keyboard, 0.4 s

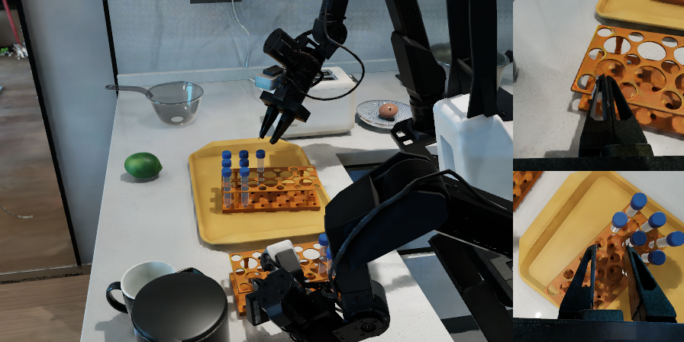R 28 484 954, -47 74 -48, -72 0 70, 25. L 1 591 628, -46 30 84, 88 4 47, 0. Camera 658, 0 51 86, 100 0 0

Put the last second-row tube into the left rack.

R> a14 f21 w36 e1 x1 L> w1
